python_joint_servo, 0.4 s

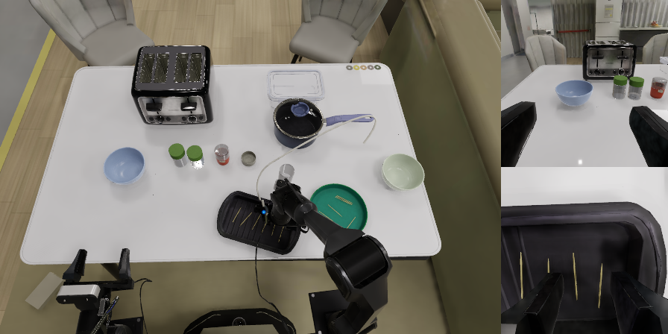R joints 22 104 -60 0 50 48, 286 -155 31, 0 1 -100, -37 -93 -1, 40. L joints -4 1 3 0 5 2, 186 296 185, 100 -1 -7, -1 -100 -5, 82. Camera 5 -46 975, 45 -3 -89, -6 -100 1
right.servo_j([0.384, 1.821, -1.052, 0.006, 0.869, 0.838])
right.gripper.move(0.040)
left.servo_j([-0.074, 0.017, 0.051, -0.008, 0.082, 0.038])
left.gripper.move(0.082)

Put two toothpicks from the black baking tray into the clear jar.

right.servo_j([0.382, 1.859, -1.013, -0.001, 0.796, 0.843])
